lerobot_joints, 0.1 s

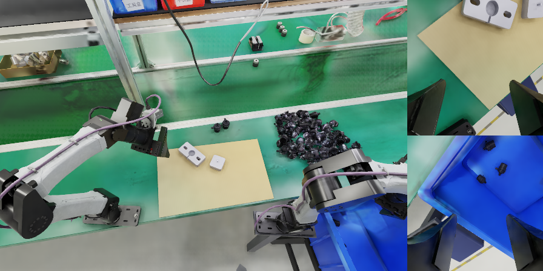R joints -82 81 63 -59 -14 -46, 51 -563 123, 27 -18 -95, -57 -82 -1, 67. L joints -25 65 50 -44 17 -11, 203 152 140, 32 -48 -82, -39 -85 35, 86. Camera -182 -41 840, 55 4 -83, 5 -100 -1
{"right_j1.pos": -82.1, "right_j2.pos": 80.6, "right_j3.pos": 62.7, "right_j4.pos": -59.4, "right_j5.pos": -13.9, "right_j6.pos": -45.7, "right_grip.pos": 77, "left_j1.pos": -25.3, "left_j2.pos": 64.8, "left_j3.pos": 50.1, "left_j4.pos": -44.1, "left_j5.pos": 17.0, "left_j6.pos": -10.9, "left_grip.pos": 99}

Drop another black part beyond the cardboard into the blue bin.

{"right_j1.pos": -82.4, "right_j2.pos": 79.9, "right_j3.pos": 62.9, "right_j4.pos": -59.8, "right_j5.pos": -14.8, "right_j6.pos": -46.2, "right_grip.pos": 79, "left_j1.pos": -25.3, "left_j2.pos": 64.8, "left_j3.pos": 50.1, "left_j4.pos": -44.1, "left_j5.pos": 17.0, "left_j6.pos": -10.9, "left_grip.pos": 100}
